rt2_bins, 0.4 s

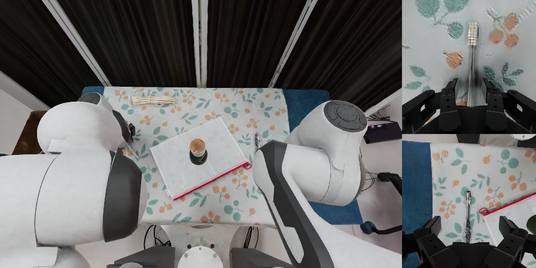R 367 -222 220, 0 0 -100, -6 100 0, 85. L 507 344 20, 0 0 -100, 70 -72 -1, 36. Camera 189 10 864, 40 2 -92, 3 -100 -1

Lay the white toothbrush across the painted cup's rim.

0 128 128 128 128 128 128 1 128 128 128 128 128 128 148
